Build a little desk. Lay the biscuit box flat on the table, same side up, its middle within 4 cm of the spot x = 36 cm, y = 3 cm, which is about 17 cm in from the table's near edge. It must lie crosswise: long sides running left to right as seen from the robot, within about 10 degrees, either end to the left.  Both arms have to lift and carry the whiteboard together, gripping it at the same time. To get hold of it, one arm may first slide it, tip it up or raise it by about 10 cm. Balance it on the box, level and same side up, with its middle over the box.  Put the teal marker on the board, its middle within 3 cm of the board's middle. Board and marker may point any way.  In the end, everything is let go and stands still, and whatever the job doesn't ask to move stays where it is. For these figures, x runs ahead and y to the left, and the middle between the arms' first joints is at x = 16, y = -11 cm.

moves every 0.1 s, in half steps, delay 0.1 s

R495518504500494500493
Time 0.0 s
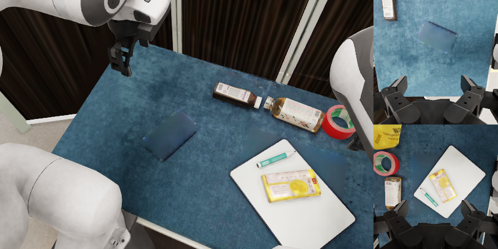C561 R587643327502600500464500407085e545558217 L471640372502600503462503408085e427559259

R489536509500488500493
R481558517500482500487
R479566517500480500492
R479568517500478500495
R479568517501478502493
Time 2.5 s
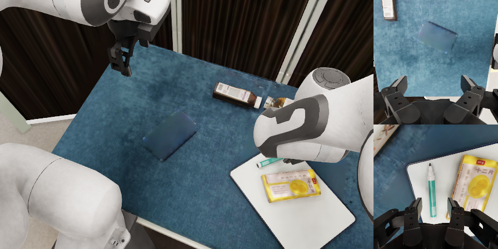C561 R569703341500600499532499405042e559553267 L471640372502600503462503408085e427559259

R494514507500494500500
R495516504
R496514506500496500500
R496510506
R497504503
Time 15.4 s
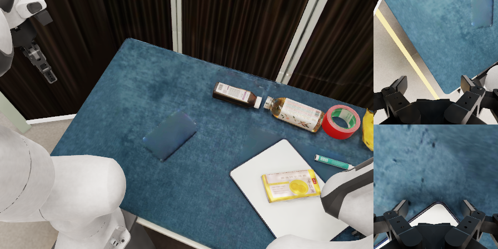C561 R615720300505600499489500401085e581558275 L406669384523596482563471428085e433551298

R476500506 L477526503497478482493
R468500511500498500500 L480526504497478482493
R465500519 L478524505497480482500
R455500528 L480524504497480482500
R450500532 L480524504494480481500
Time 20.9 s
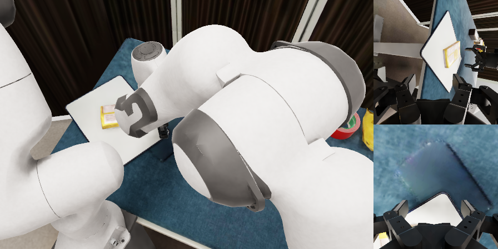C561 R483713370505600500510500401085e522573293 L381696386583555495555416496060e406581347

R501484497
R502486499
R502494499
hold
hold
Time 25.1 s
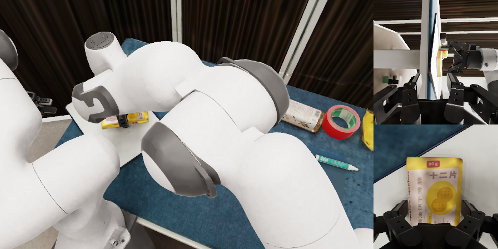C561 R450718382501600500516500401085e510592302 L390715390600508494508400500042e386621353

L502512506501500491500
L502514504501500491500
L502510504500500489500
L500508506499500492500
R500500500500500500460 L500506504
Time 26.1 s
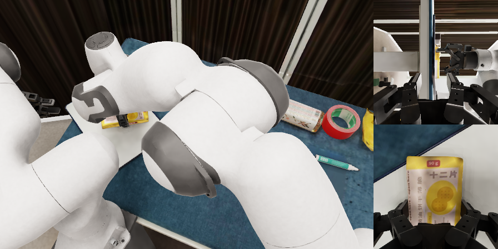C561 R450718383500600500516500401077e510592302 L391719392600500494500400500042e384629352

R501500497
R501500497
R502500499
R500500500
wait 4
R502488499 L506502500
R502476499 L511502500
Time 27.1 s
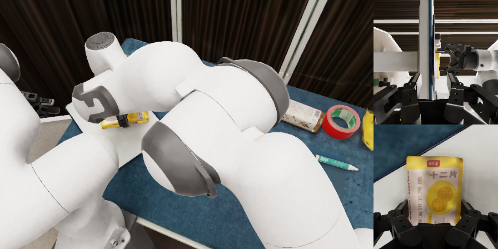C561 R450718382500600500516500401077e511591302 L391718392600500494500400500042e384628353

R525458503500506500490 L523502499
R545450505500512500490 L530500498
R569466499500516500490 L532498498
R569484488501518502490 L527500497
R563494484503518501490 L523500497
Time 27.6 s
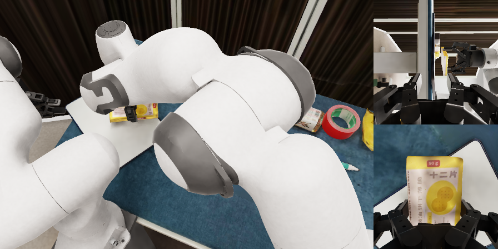C561 R462710382501600499505499400077e516583299 L397718391600500494500400500042e386625354

R559494475503518501490 L522500500
R555492466500518500490 L520500500
R554496458501518502490 L520500500
R547496452503516501490 L515502500
R540494446503516501490 L512500502
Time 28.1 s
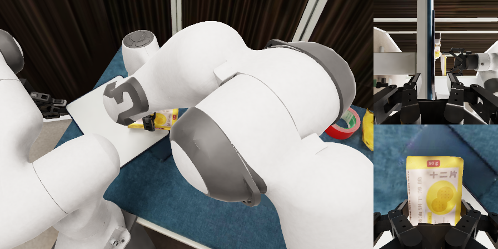C561 R477710372500600499489499401077e522574293 L402719391600499494500400500042e388623355

R536494441503516501490 L507500501
R529494440503514501490 L504500500501498502460
R528496438503514501490 L503500501501498502460
R523496436502514499490 L503500501500500500462
R514494466503508501490 L501500502500500500472
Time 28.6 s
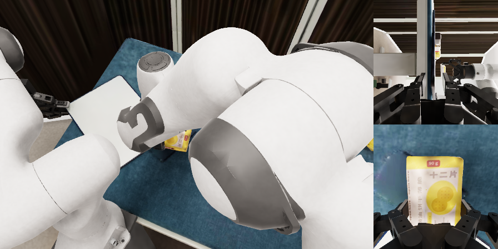C561 R485710355500600499475499403077e527566285 L402718391600500494500400500018e388622356

R511494465501506502490 L501500502500500500482
R514496455501510502490 L500500500500500500492
R518496429500512500490 L500500500500500500494
R507494456503506501490 L500500500500500500494
R507498465503506501490 L500500500500500500494
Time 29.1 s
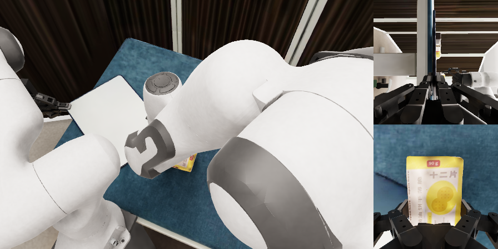C561 R488709341500600499469499405077e530561279 L403719391600500494500400500006e389622356

R510504463502510499490
R510504446502508499490
R502498469
R501508493
R503522503501502502490
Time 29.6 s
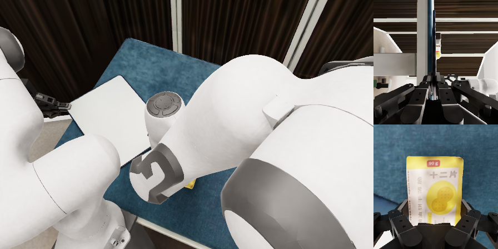C561 R490711333501600499465500406077e531560275 L403719391600500494500400500006e389622356

R499528498
R497518497
R498510501
R498510505
R498514505
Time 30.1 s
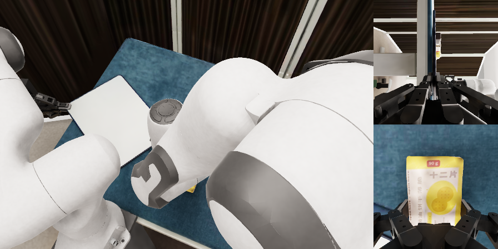C561 R491716331500600499464499407077e528562278 L403719391600500494500400500006e389622356

R496514506
R496512506
R499508507
R499504507
R496500506
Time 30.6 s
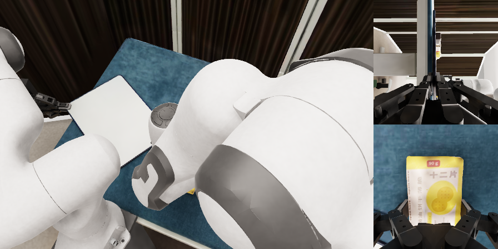C561 R491719331500600499464499407077e527563280 L403719391600500494500400500006e389622356

R496498506
R498500505
R498500505
R499500503
hold
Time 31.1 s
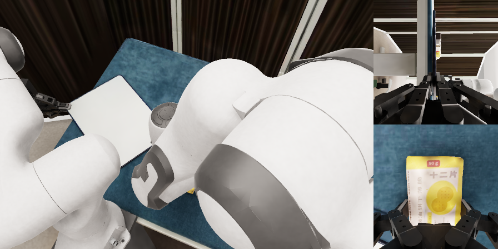C561 R490719332500600500464499407077e526563280 L403719391600500494500400500006e389622356

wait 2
R498498501500502500514
R500498500500502500509
R500494500500500500509
R502492499
R502468499
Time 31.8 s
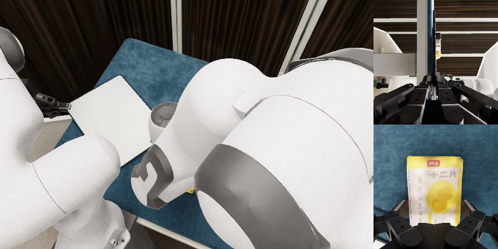C561 R490718332499600500464500407085e528562279 L403719391600500494500400500006e389622356

R503446501500502500500
R503440507499512509495 L500498500500500496494
R507450510498518516495 L500498500500500494494
R510472518497520523493 L500498500501500491494
R505478522498524527500 L499494503500498489494
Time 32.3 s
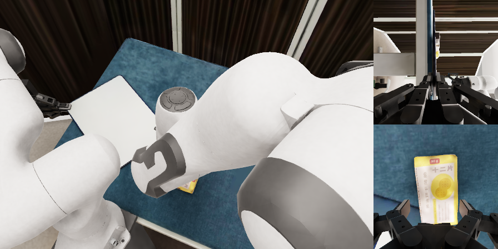C561 R491706335489599500454495412079e536558274 L403719390600497494497400500006e388624356

R502482521497524529494 L499492503500498489494
R504484520497524529500 L499494503498500490494
R502482521495524528495 L501494502498500490494
R501482523493522529500 L499494503500500489494
R501482523491522530494 L498496501499498487494
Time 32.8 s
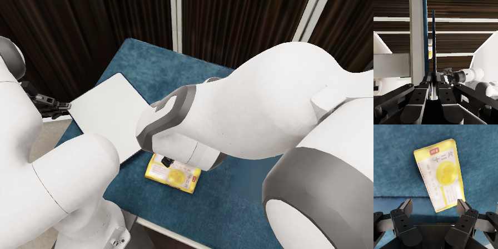C561 R492702341465594501438477425070e540556274 L403718391599489494489401500006e386629354

R502484525491522530500 L498494501499500487494
R503486523491522530494 L499494503500500489494
R503486523490522528500 L500494504499500492494
R504490524488520529495 L499494503498500490494
R504490524486518530500 L498494501500500489494
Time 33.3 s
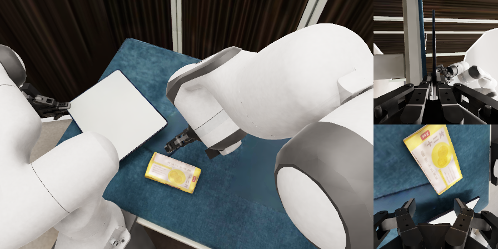C561 R493698347442581503433454442062e544557277 L403717391598480494480402501006e385634353

R505492526486518530494 L498496501499500492494
R506492524486518528500 L499496503
R504494524484518529494 L499494503
R504496524482516529500 L499494503
R505496526482514529494 L499494503
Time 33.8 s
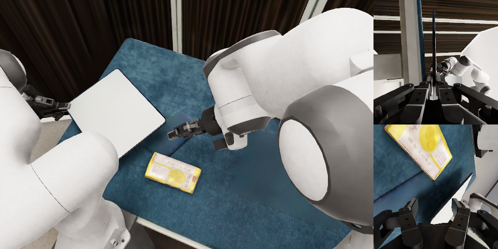C561 R494696353423563504440430462053e548560284 L403717391597477494477403502006e384637352

R505496526482514529500 L499496503
R504496524479514528494
R506498524479512528500
R506500526479510528495
R506500524480510526500
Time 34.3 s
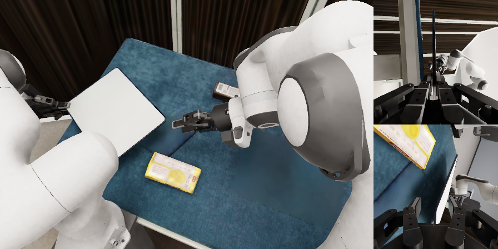C561 R495695360409542505458411483045e551565295 L403717391597477494477403502006e384636352

R502502514487506516500
R500500511490504513500
R500498511487504516500
R504500516486504519500
R507504512490504513500
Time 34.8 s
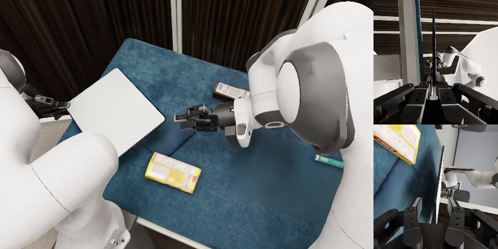C561 R496695363404528506472404496043e553571302 L403717391597477494477403502006e384636352

R502500510491502510500
R499498507491502510500
R501500508495502509500
R503502503
hold
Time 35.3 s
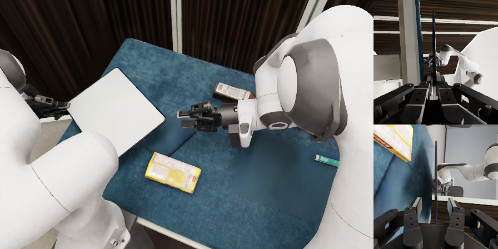C561 R497696365403522506478402501043e555575306 L403717391597477494477403502006e384637352

hold
hold
hold
R487502501
R474506500
R460510502
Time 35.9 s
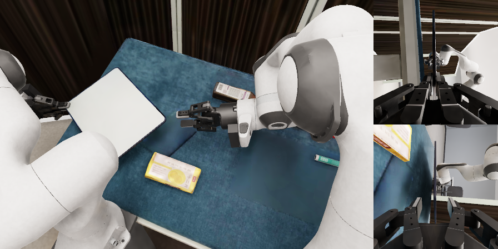C561 R494695365403522506478402501043e555575307 L403717391597477494477403502006e384637352

R460512504
R472510505
R480508504
R484506503
R482506503
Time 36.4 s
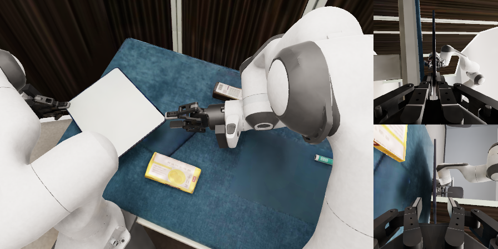C561 R487697365403522506478402502043e552576308 L403717391597477494477403502006e384637352

R484506503
R486506502
R488506503
R488506503
R488506503
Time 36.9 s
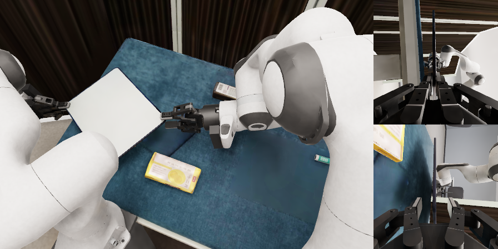C561 R484698366403522506478402501043e551577308 L403717391597477494477403502006e384637352

R492504501500500500460
R496502502500500500460
R501502502500500500461
R501502502500500500471
R501502502500500500481
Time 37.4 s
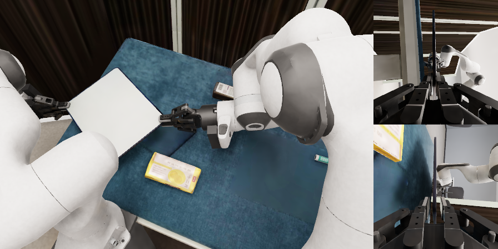C561 R483698366403522506478402501010e550577308 L403717391597477494477403502006e384636352

R501502502500500500491
R500500500500500500494
R500500500500500500494
R500500500500500500494
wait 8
R502498499 L501492497502500504494
R502494499 L501484497501500508494
R506488498499500498494 L500464496501500519494
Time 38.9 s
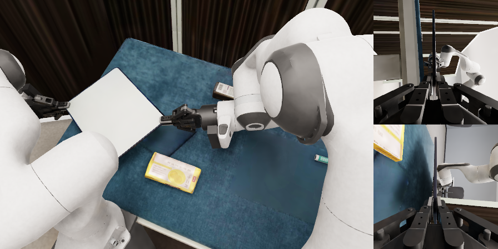C561 R483698366403522506478402501006e551576308 L403716391597478494478402501006e385631352

R507482495500500496494 L502452495503500527494
R511480491500500494494 L505440491503500533494
R511478491499500492493 L505444491503500538494
R512480488499500492493 L508448488503500538493
R512482488499500492492 L510448487502500536493
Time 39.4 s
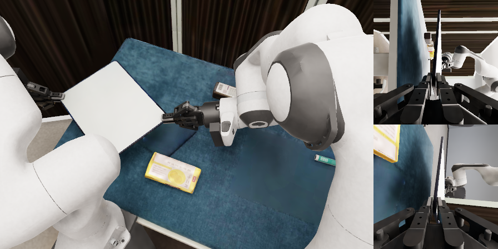C561 R485693365404526506474403502009e551572303 L403700390600505494505400500008e393604352

R526488474500498489491 L521462474502500536492
R536494463500498485491 L534474462501500534491
R549496451499500483490 L546492450502500532491
R551500446499500483490 L549500447503500527490
R542502456498500486490 L540504455502500521489
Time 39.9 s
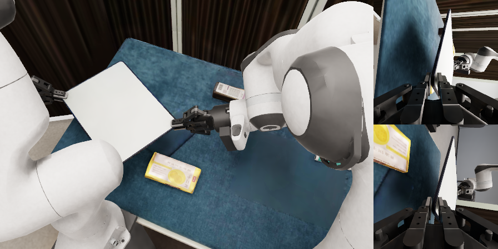C561 R495692356407537506463407502011e553565294 L412693381595531494531405498012e408578345

R540502457498500486490 L540504457502500521488
R544502455500500485490 L542504454501500523490
R545502453500500485490 L543504454501500523490
R545502453499500487490 L543506454501500519490
R545508453499498487490 L543510454501500517490
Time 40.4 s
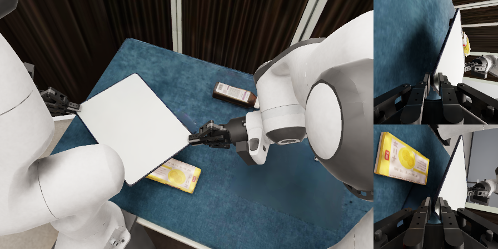C561 R506693345412548506453412503013e555559284 L423693370589545495545411498014e418564333

R542508456500498489490 L540512455503500516490
R542508456 L540512457503500512490
R542514454500500496490 L542518454501500508490
R539516458 L537522458
R540516461 L538522462
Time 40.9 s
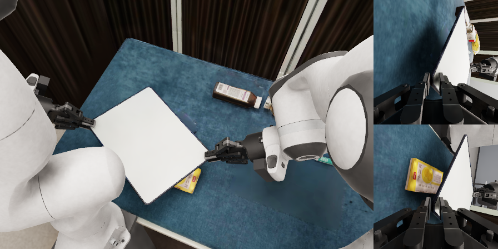C561 R518697333415553505447415504014e558557280 L434697358585552495552414497015e423558324

R542516461 L540522461
R539518460 L538524462
R539520460 L538526462
R535522466 L535528466
R530520468 L530526468
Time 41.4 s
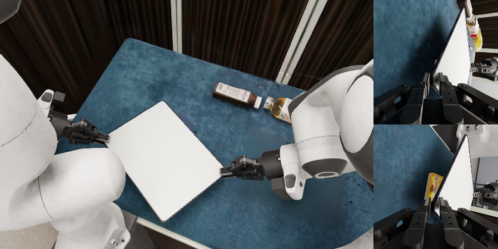C561 R528702324415553505447415504014e562558282 L444701349585552495552414497015e425558324

R522524475 L521530478
R512524486 L512532488
R512528488 L511536489
R505526491 L506532493
R499518498 L500526500
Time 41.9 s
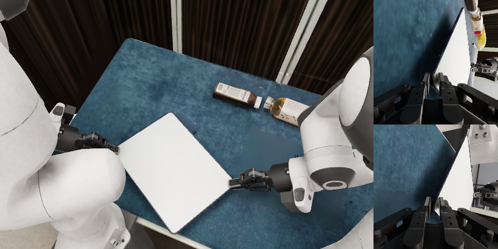C561 R533709319415553505447415504014e564561288 L449708344585552495552414497015e425560329

R496516502 L494522502
R496514502 L496520502
R497514499 L496520500
R497512499 L496520500
R497512499 L496520502
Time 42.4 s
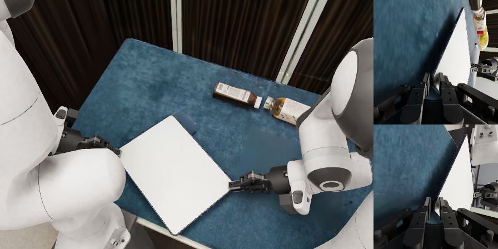C561 R533713319415553505447415504014e565564293 L449712344585552495552414497015e424563334

R496508500 L496516502
R497504499 L496510502
L496506500
L496504500
L496504500
L496504500
L497504499
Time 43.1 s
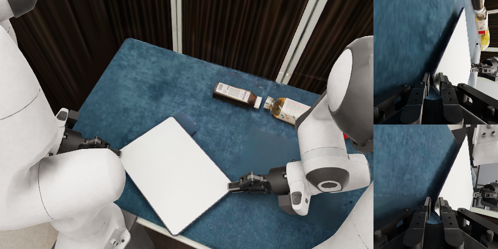C561 R532714319415553505447415503014e565565294 L449714344585552495552415497015e423565337

hold
hold
hold
hold
R500498500500500500514 L500498500500500500514
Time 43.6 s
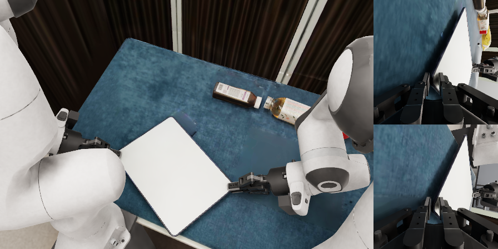C561 R532714319415553505447415503014e565565294 L448714344585553495553415497016e423565336

R500496500500500500507 L498496501500500500507
R511496500500500500507 L490496502500500500507
R521498498 L481496501
R538500497 L467494499
R545500498 L457494501
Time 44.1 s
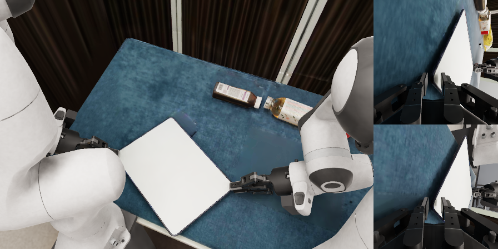C561 R536713319415553506447415503021e567564292 L445714345584554496554416496023e423564335

R547482498 L452478500
R547464498 L457460501
R541456500503496497500 L455446506
R538462503507492491500 L448446511
R529476501505492491500 L452458509
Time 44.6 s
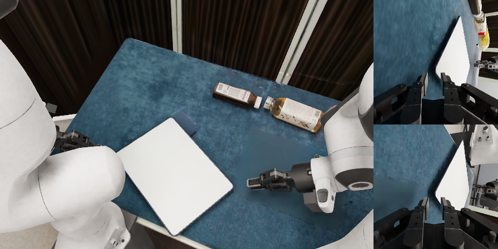C561 R547706319417555505445417499021e569560285 L432705347584554496554416496023e420561329

R528490505508492488505 L452472514
R533502506512490486505 L447478518
R536506509513488484500 L436480523
R521502504507492491500 L459486511
R523502508507492491500 L463486509
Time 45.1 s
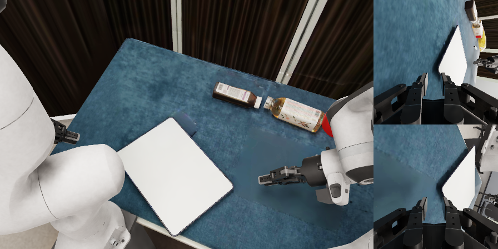C561 R555704321423564504436424486026e569557278 L417700353584554496554416496023e418562328

R528504505510490487500 L453484513
R537504510512488482500 L433478522
R544502512516484480500 L442482516
R549504514517480478500 L459488511
R554504514516478476506 L480492504
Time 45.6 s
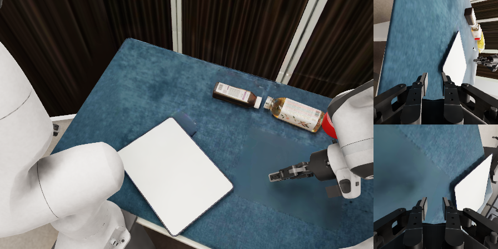C561 R565705324434575504428438468026e568556275 L405697358584554496554416496023e415564330

R552504515516478476506 L495494498
R552504515514476477506 L503496492
R554506514514476477500 L502498495
R555506516512476477500 L500498496
R554504514512476477500 L502498495
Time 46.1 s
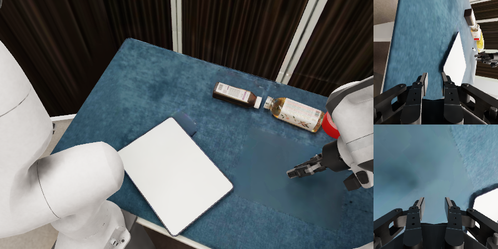C561 R579706329451587503427461444034e568555273 L404696358584553496553416496023e414565331

R554504514510474476500 L500498496
R554504514510474476500
R552504515508474477507
R554506514505474476507
R556508515505472476506
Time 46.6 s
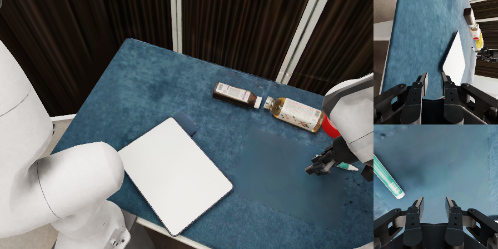C561 R592706333470595502437482425041e568555274 L404696357585553495553415497023e414565331

R555508516503472477500
R554506514503474477500
R549504512502476480500
R532506508501482487500
R526506506498486490500
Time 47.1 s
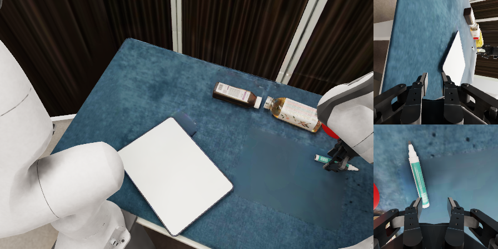C561 R604707336488599501453495412042e568556276 L404696357585553495553415497023e414565331

R527504508500486489500
R527504508500488489500
R521506504499492492500
R517506504499492492500
R512504503498494494500
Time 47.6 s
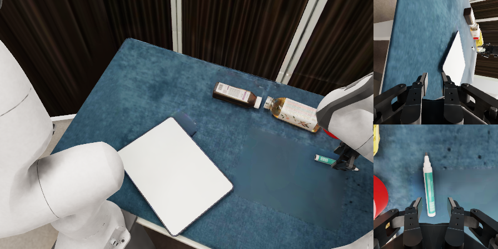C561 R609707338495600500462498408042e569557278 L404696357585553495553415497023e414565331

R512502502498496496500
R514504503500494494500
R518504506500492494500
R512506502498494496500
R506504500
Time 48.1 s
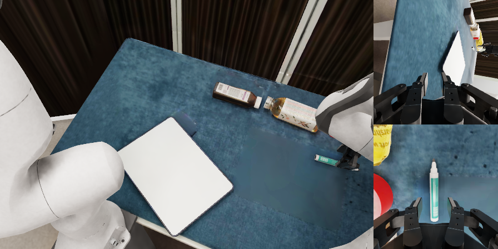C561 R612708339499600500467500406042e569557279 L404696357585553495553415497023e414565331

hold
hold
hold
hold
hold
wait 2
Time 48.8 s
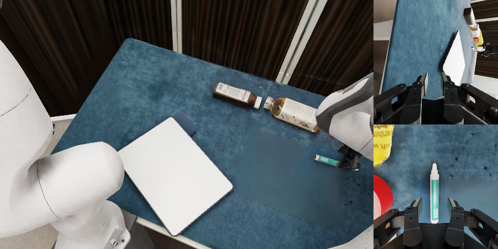C561 R612708339499600500467499406042e569558281 L404696357585553495553415497023e414565331

hold
R500510500
R502518499
R501526502
R501524502
R501520502
R501512502
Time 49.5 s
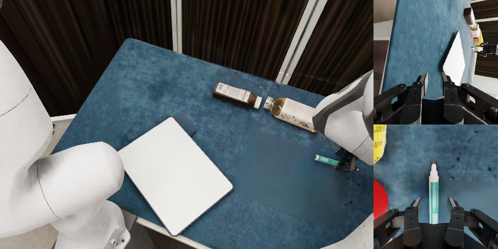C561 R613713338499600499467499406042e570560285 L404696357585553495553415497023e414565331

R501510502
R499512503
R501516502
R501516502
R501508502
